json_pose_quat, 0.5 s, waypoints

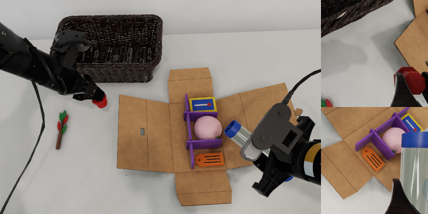R 190 -144 148, 49 34 -80, 75 -64 19, 32. L 340 178 127, 15 -48 -87, -53 -78 34, 21. Camera 6 11 625, 50 4 -86, -1 -100 -5
{"right": {"position": [0.190, -0.144, 0.148], "rotation": [0.045, -0.850, -0.424, -0.310], "gripper": 0.032}, "left": {"position": [0.340, 0.178, 0.127], "rotation": [0.218, 0.933, -0.252, 0.138], "gripper": 0.021}}

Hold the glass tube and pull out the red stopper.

{"right": {"gripper": 0.021}, "left": {"position": [0.371, 0.186, 0.076], "rotation": [0.105, 0.897, -0.367, 0.224], "gripper": 0.010}}
